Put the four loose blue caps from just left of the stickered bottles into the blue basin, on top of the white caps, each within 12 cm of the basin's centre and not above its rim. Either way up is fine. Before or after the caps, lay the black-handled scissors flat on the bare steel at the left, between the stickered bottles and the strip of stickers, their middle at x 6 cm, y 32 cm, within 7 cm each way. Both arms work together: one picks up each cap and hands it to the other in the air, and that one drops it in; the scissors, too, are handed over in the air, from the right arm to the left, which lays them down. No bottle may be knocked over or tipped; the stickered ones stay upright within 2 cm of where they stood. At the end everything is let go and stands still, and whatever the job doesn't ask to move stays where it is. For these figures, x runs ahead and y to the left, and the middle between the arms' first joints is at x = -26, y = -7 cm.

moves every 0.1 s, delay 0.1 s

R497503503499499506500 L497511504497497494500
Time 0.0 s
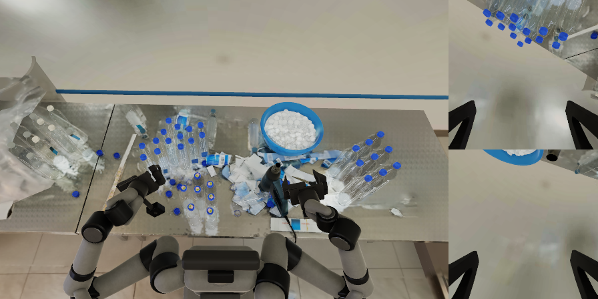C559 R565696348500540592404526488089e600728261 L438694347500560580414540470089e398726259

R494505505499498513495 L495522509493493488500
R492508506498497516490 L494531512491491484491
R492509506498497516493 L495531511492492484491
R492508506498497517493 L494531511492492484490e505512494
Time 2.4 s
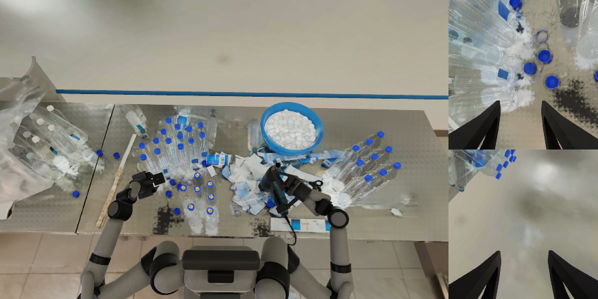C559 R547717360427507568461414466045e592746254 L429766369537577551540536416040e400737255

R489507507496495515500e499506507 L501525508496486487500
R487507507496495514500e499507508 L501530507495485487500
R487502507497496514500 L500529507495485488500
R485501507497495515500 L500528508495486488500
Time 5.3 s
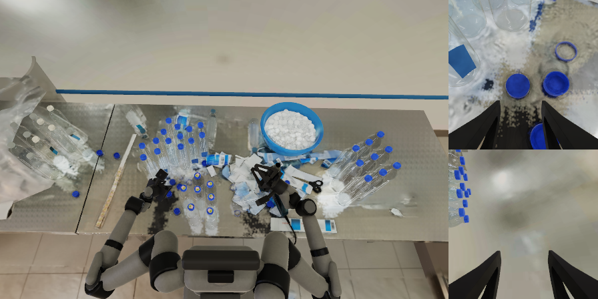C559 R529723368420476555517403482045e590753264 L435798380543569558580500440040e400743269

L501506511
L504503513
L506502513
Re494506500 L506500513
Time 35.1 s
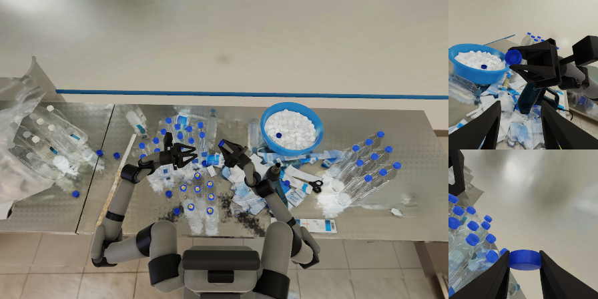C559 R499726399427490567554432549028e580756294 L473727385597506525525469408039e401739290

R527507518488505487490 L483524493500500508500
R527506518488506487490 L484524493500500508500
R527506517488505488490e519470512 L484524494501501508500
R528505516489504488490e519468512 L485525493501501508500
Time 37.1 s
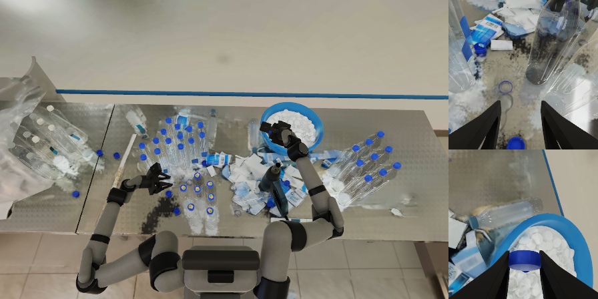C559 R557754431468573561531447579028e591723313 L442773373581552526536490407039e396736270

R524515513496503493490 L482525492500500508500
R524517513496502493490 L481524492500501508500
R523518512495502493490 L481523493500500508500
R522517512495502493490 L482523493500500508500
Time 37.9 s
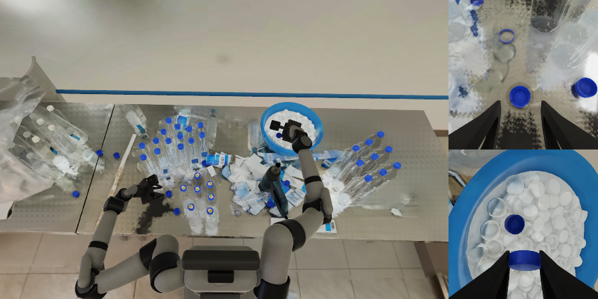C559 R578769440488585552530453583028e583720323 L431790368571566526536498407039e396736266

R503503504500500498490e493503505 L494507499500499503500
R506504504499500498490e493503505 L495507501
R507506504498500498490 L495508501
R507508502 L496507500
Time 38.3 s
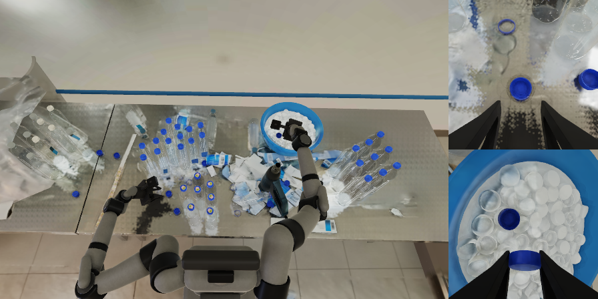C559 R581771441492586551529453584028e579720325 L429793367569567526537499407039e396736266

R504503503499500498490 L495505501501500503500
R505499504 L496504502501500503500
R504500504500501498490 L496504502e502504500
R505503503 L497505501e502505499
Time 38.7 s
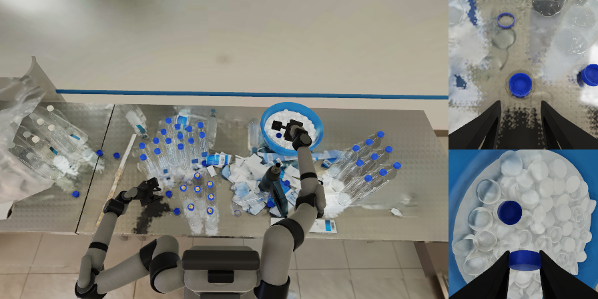C559 R583773442494587549528455585028e577720327 L429795367568569526536499407039e396736266

R503501503 L497501502
R502499502 L497500502
R501496502 L497499502
R500497502 L497500501
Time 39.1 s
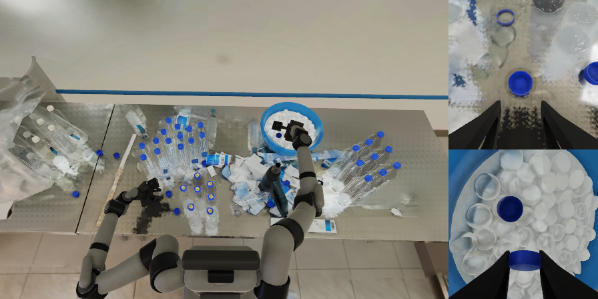C559 R584775442495588548529455585028e576720328 L429796367567569526537500407039e397737266

R501498502 L497500501
R501498502 L497500501
R500497502 L498500501
hold
hold
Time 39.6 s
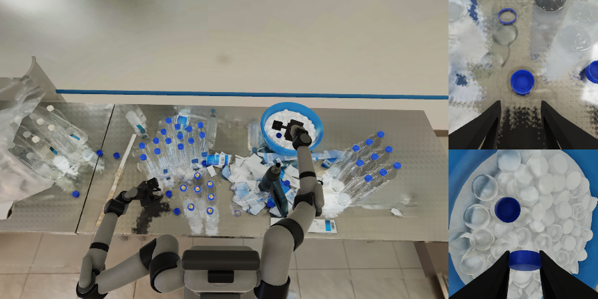C559 R584774442495587549528455585028e575719329 L428796367567569527537500407039e397737266

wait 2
R502505501 L505505501
R503512503 L511511503
R503515503 L511511505
R499514503 L508506507
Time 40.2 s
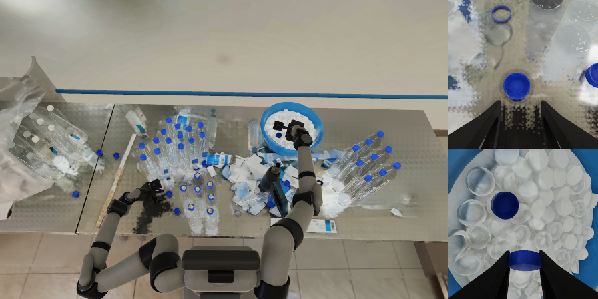C559 R586778443496587549528454584028e573719330 L432800366568569524536497407039e396737268

R498509504 L507503509
R498507504 L511502508
R497505503 L510501507
R496504502 L507500507
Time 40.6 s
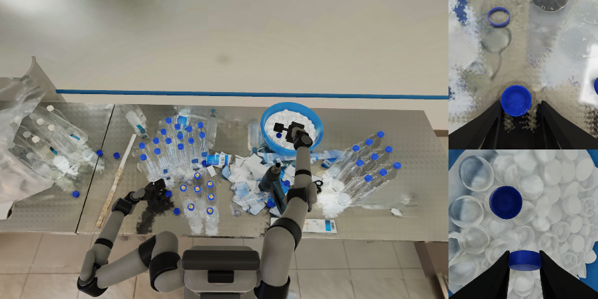C559 R587781444496587549528454584028e568718333 L435802369567569525536499407039e396737270

R496502501500499500514 L505499506501499501480
R498501500499500500513 L502499504501499501480
R500500500499500500510 L501498503501499500490
L502499501501499500492
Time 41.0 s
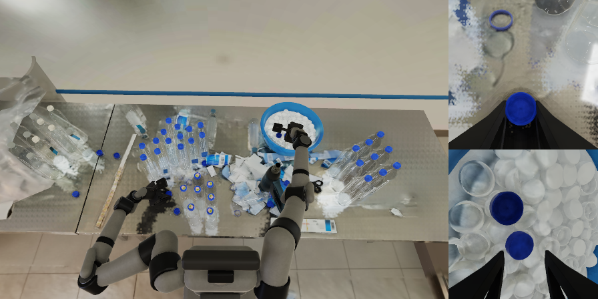C559 R586781445496587549528454584039e567718334 L436802370567570525536499407028e396737271

R497502498 L501499501501499500492
R497502498 L501499501501499500492
R500486498501501501500 L499494500
R501472496 L497489499
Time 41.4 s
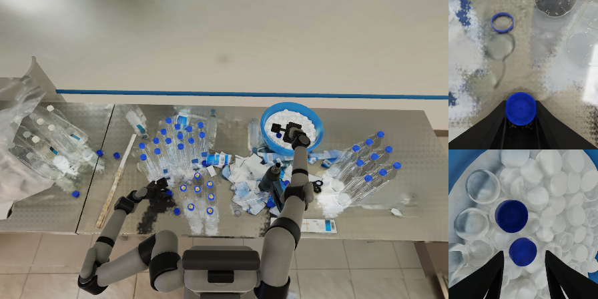C559 R583781444494588547528456585040e569717332 L436801370567570527537501407028e396737271

R494464494505500501500 L498486498
R489466491506501502500e538502473 L500486497498501498490
R484477485505500502500e532507475 L503486496498501497490
R490497486 L501491497
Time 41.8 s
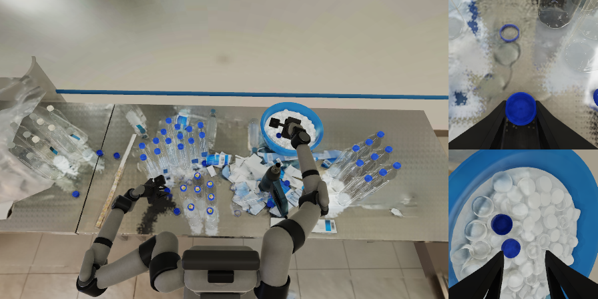C559 R577766443491583555528449582040e580714326 L435795371567568528538501408028e396736270

R482494484502499504505 L507485500499501496490
R470480481505499506505 L511476502498501493490
R458469481507497507500 L514468506499501491490
R461467482507497508500 L515466509500501491490
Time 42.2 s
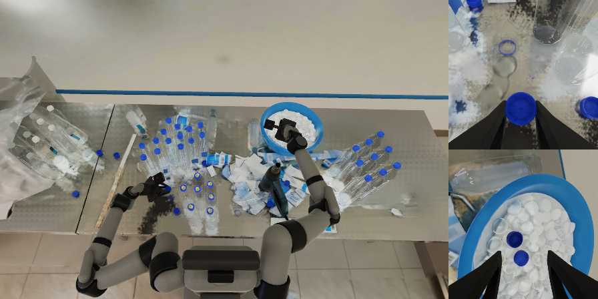C559 R566758437484579559530446579044e588715319 L438788371572564527538496407028e396736270

R465472480507498508500 L516468508499501491490
R465473479507498508500e511507486 L517467508500500491490
R462472479508497509500e509511487 L518467508500500491490
R460474478508496510500 L518468508500501490490
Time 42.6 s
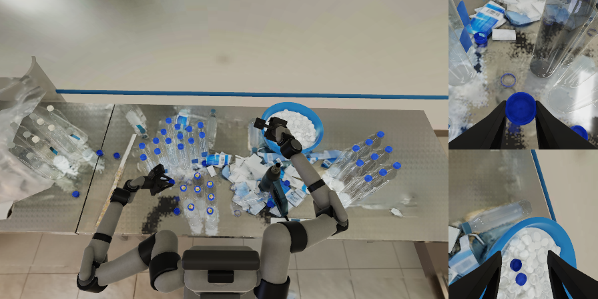C559 R547740429471566569534439572044e593715313 L445774375580554526537490408028e396736273

R467482479507496509500 L515472508500501492490
R473485482506496508500 L514477505499501493490
R477486484506497507500 L513480504500501493490
R485493489503498504500 L509486503500500496490
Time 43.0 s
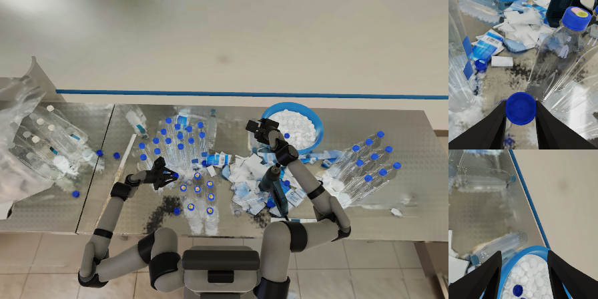C559 R536731423461555574536436567044e595718310 L450765378585546526536486408028e396736275

R480491485505496506500 L512483504500500495490
R474482481510495510500 L517475506500500492490
R467484476512492512500 L520469508500500491490
R472492478510493511500 L519468508500500491490
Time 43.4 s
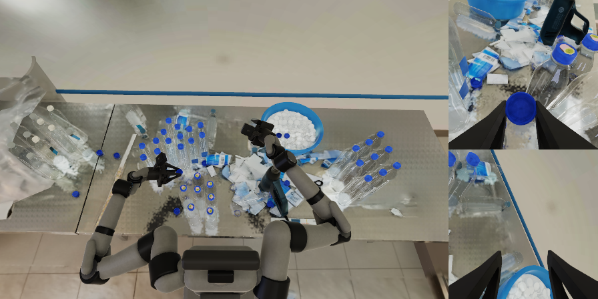C559 R526723417451540577539431561044e596723307 L455758379589539525534482408028e397736278

R475501479509494511500 L520469508500500491490
R473503478510493511500 L520469508500500491490
R471505476510492512500 L521469507500500491490
R472505477511492512500 L521469507501500491490
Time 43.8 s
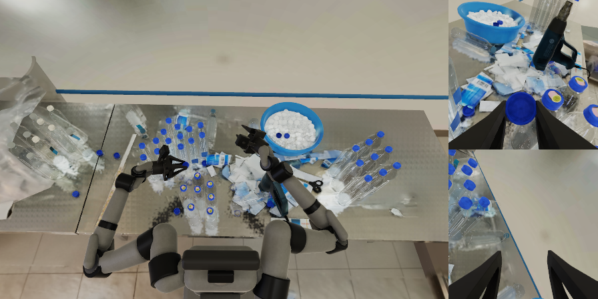C559 R516720408439519576544428554044e595731301 L463746382593527525532476408028e398737283

R472506477511492513500e494520489 L522470507500500491490e502498514
R472507476510492513500e492519491 L522471507500500491490e503498514
R474506477510492513500 L521470507500500491490
R475507478510492514500 L522471507500500491490
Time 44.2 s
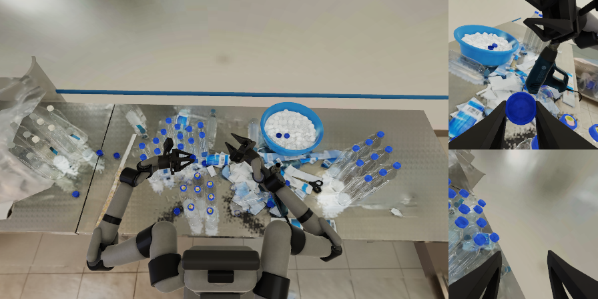C559 R504720399428495569550427547044e593740297 L472735385596515525529472408028e399737288

R485507487505495509500 L514482504500501495490
R488505489504496508500 L512484503501501496490
R486501487507496508500e491509500 L513483504500500495490
R483504485506495509500e490510500 L514483504499500494490
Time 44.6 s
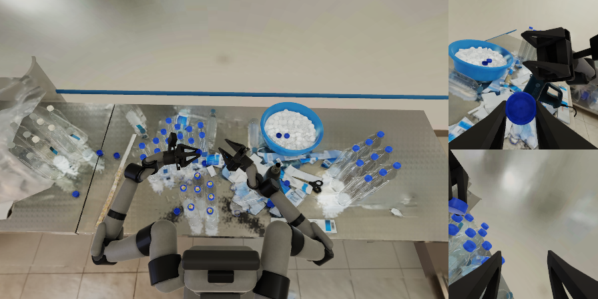C559 R498722392424479562556429543044e588747295 L478728387597507525526470408028e401738292

R491504492503497505500 L508489503500500496490
R493500494503498505500 L506492503
R491501492503497505500 L506493503500499498490
R491504492502497505500 L506491503500499497490
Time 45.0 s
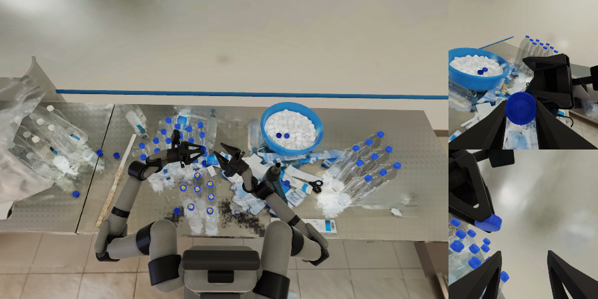C559 R494722389423469557558430541044e585750296 L482723387597503524524469408028e403739295

R493503494502498505500 L506493502
R493502494502498504500 L506494502499500498490
R494502494502498504500 L505494502
R494502494502498504500 L505494502500500498490
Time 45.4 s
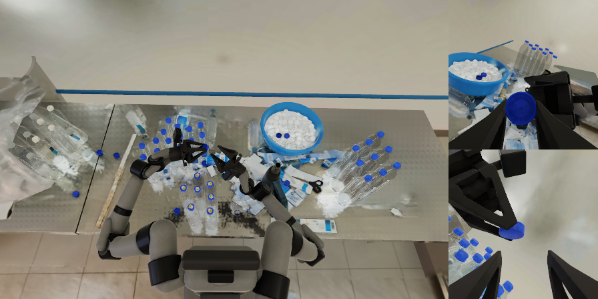C559 R491723386423464553560431540044e582753296 L484721388597500525524468408028e404740297

R494502494501498504500 L504495502
R496502496 L502497502
R498501498 L500498502
R499501499
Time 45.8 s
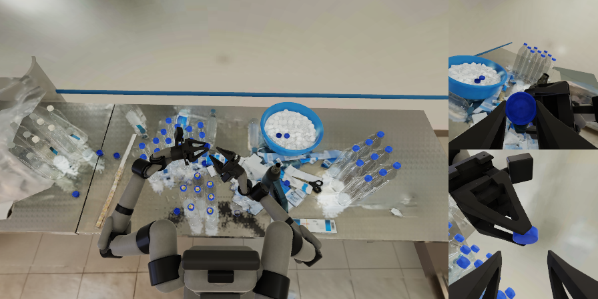C559 R490723385423460551562432540044e580754296 L486719388597499525523468408028e405740298

R498501498
R498501498
R499501499
hold
hold
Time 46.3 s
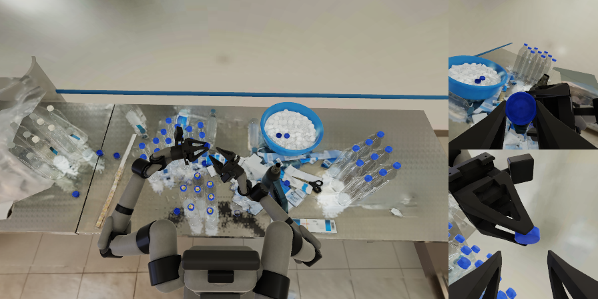C559 R489723385424460551562433540044e580754296 L486719389597499525523467408028e405740298

hold
R492494504
R484487508500500501500
R484486509
R488489508
R492497506
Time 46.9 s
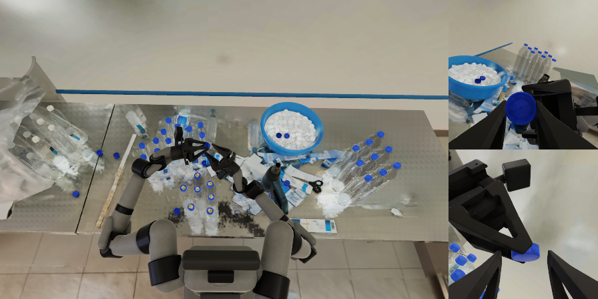C559 R485719387425458551564435540044e576755299 L486719389597499525523467408028e405740298

R494498504
R497498502500500499475e495503501
R498500502500500498475e496503500
R499500501500500499487
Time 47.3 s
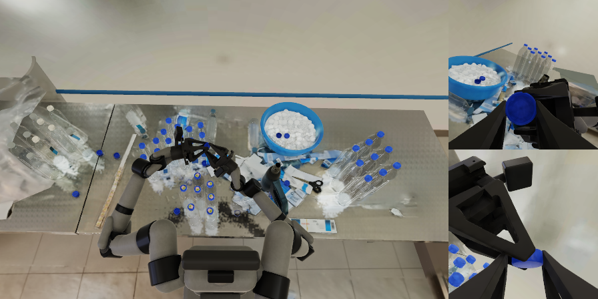C559 R483719389425458551564434540030e575756300 L486719389597499525523467409028e405740298

R498500500500500499492
R499500500500500499492
R499500500500500499492
L500500499500500499514
L500501499500500499513
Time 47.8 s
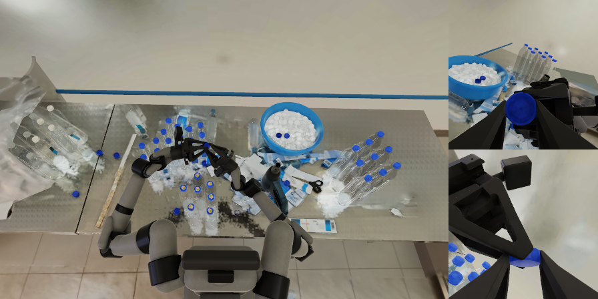C559 R483719389424459551563434540028e574756300 L486719389597499525523467409030e405740298

L500500500500500500510
hold
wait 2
R510504502498502498490 L492501499499501501500
R520509504495504496490 L483502498499502502500
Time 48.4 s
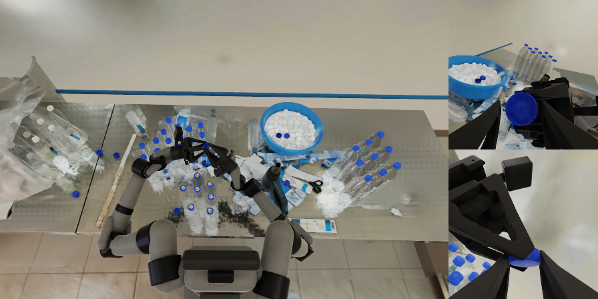C559 R484719389424460552563433540028e576756299 L485719389597498525523467408039e404739298

R527514513490507492490 L484508502496504507500
R526516520487508489490 L490516508492506512500
R525512522487508489490 L494516507491508514500
R525511523488508489490 L491511507493507514500
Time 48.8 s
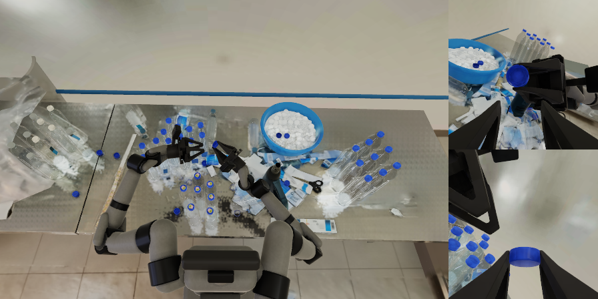C559 R493724395427476564560432543028e581752297 L481724390598510518520462410039e402733300

R525509523488508489490 L488514504494507515500
R525509523487508489490 L487516501494507515500
R525507522488507489490e516473511 L484517499494506516500
R525507522488506490490e515471512 L483518498494506516500
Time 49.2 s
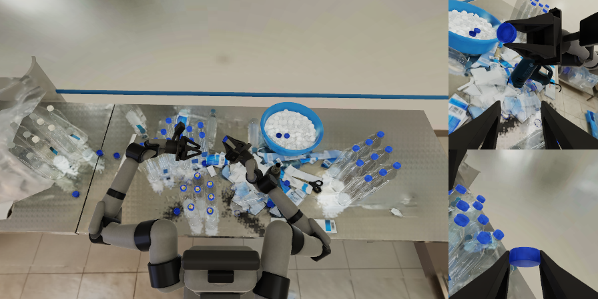C559 R503728405433500575555432549028e587745300 L478731390595532505519457412039e401722306

R527508522488507490490 L481520496495505515500
R529510523487507490490 L480520494496505515500
R529509521488506490490 L479522491496505514500
R530508521489506490490 L478521491497505513500
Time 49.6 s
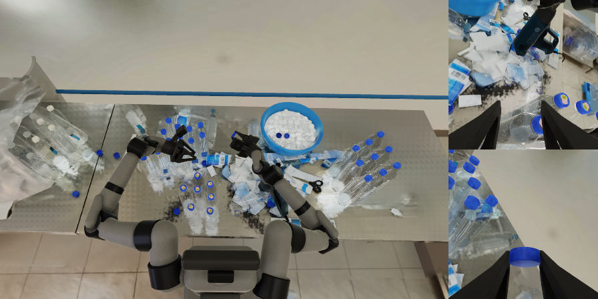C559 R513733413442522578550434556028e591736304 L471741388586551494521456413039e401714308

R530508520489506491490 L477521490498504512500
R530510520489506492490 L478520490499504511500
R530510518490505492490 L479520489500504510500
R530511516490504493490 L480519488500503509500
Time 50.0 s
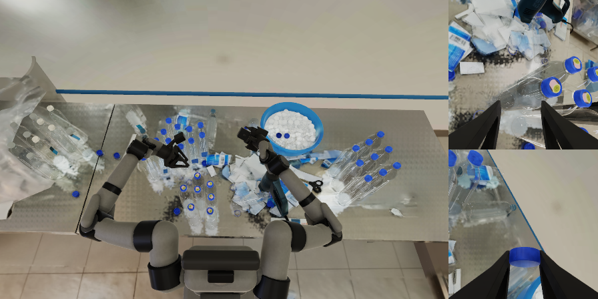C559 R527737422454543577547438563028e592728309 L461751383575565488523457413039e399709306

R531513514491504493490 L479521487501503508500
R533514514491504493490 L479525485501503507500
R532514513492504493490 L480526484501502506500
R533512512493504493490 L480525486502501504500
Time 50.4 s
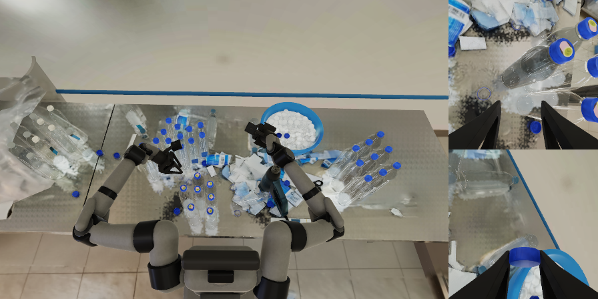C559 R539744428462557573545443568028e592723312 L454759378568572486523461411039e396707301

R533512511493503493490 L479525487504500504500
R532513510493503493490 L480525487503500504500
R532513510494502493490 L483523485504499502500
R529513509495501494490 L485523484506498501500
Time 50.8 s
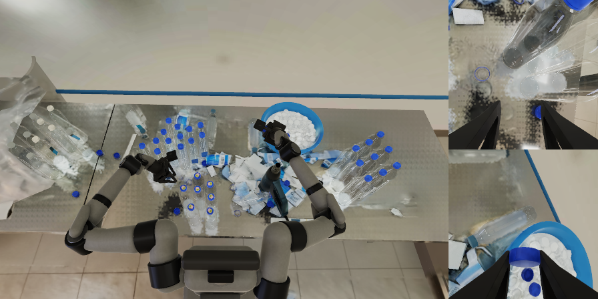C559 R551750431471567568543445572028e592719313 L448768373565575489524467409039e394705296

R528513509495502495490 L484524482506498501500
R528514508494502495490 L486523480506497500500
R528514508495501494490 L489523477507497499500
R528513508495501494490e494502507 L490524475506497499500
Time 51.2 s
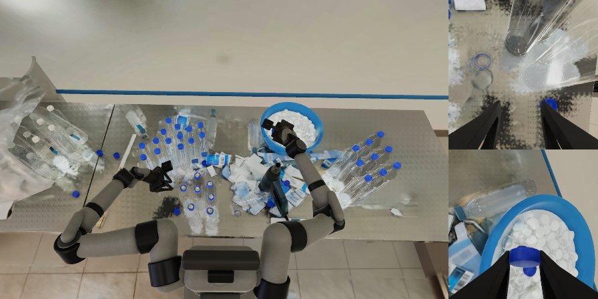C559 R565757435480575563540448575028e590717316 L443777366566575501526478406039e392697289

R528514507495502494490e493503507 L490522475506496499500
R527515507495502495490 L492520475508495498500
R528516506495502495490 L494519475508496497500
R527514507495501495490 L494519475508496497500
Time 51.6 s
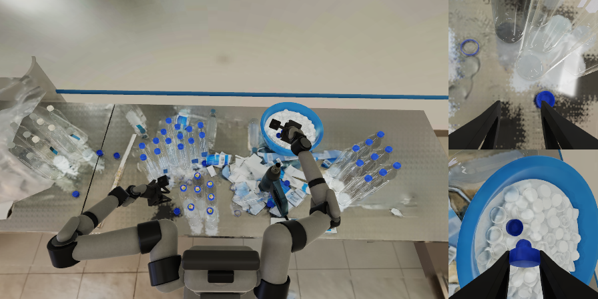C559 R576763437488581558539451578028e587717319 L441785358568572511530487406039e392690286

R523512507496501495490 L494517478508496498500
R519510506497501496490 L494515480506496499500
R515507506497500497490 L495511484505497499500
R508501504 L495507491503498500500
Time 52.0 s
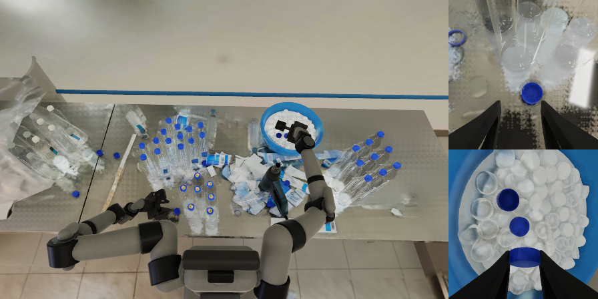C559 R586770438495585552537453580028e584717322 L441790350571567522534495406039e393689285

R506500504499500499490 L496507494502499500500
R506501504 L497506497
R508502503499501499490 L498508495501498500500
R507503502 L499506496502498500500
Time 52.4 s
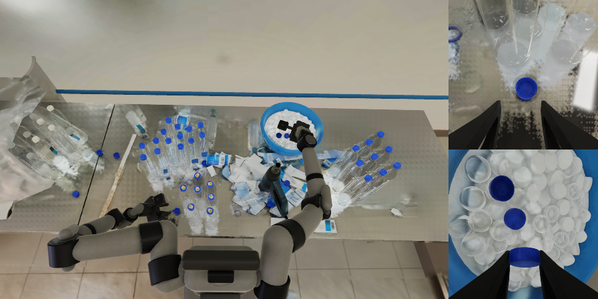C559 R591772439498587550537454581028e581716325 L440793347571566525535498406039e393690285

R505501503499500499490 L500505496
R504500503 L499505496501499500500
R505500503499500499490 L499505497502499500500
R505501503 L499506497
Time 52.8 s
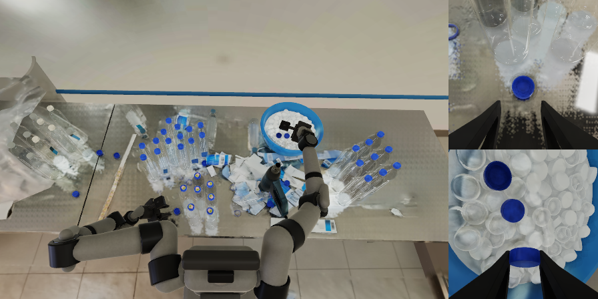C559 R593773440499587549537455581028e579716327 L441794346571565527536499407039e392690285

R502500502 L499504498
R499499501 L498502499
R499498501 L498501499
R499498501 L497501499
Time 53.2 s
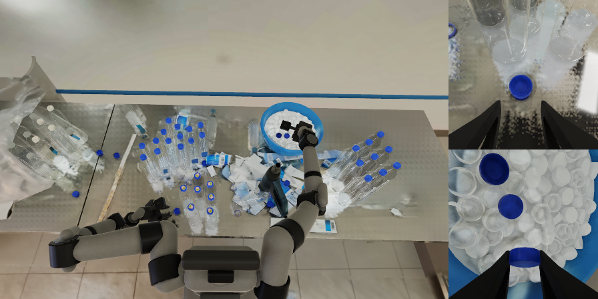C559 R594774440500588548537455581028e577715328 L441795345571565527536500407039e392691285

R499498501 L498501499
R499498501 L498501500
R499498501
hold
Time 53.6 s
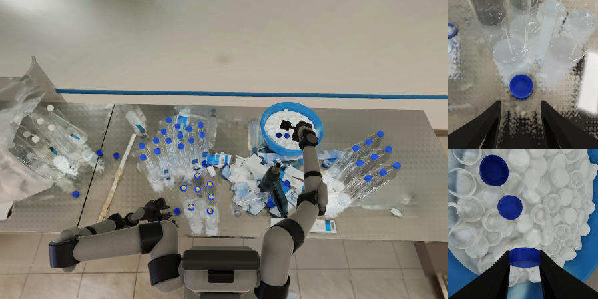C559 R594773440500587548536455582028e577715328 L441795345571564528536500407039e392691285

hold
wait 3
R502506501 L504506501
R503512503 L508511503
R503515503 L511513503
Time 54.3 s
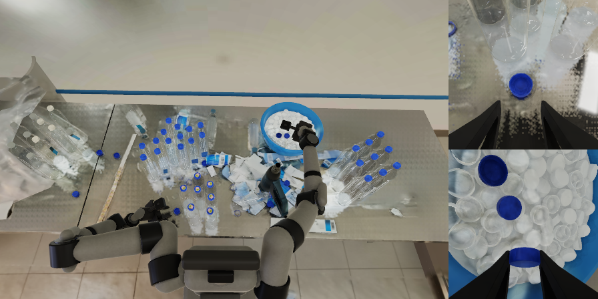C559 R595775441499588548537456582028e575715329 L442797345571565528536500407039e392693284

R500513505 L509509505
R499508506 L510507506
R498507505 L512505507
R497506503 L513503507
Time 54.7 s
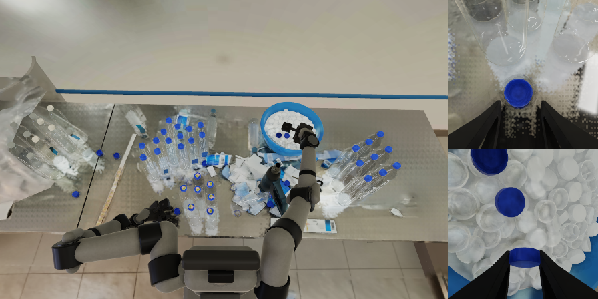C559 R597779442500587549537455581028e570716333 L445801346571565528537500407039e391698284

R496509500 L512501506
R498509498499499499514 L508500504501500499480
R500506498499500499513 L504499502501500499480
R501502499500500499510 L503498502500500499490
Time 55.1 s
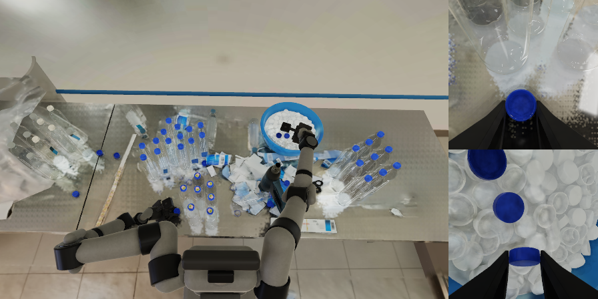C559 R596780443499588548536455582034e568718334 L448802348571565528537500407028e391701284

R503500499 L502498501500500500492
R504500499 L503498501500501500492
R508498500 L503498502500501499492
R501486501502501500500 L499492501
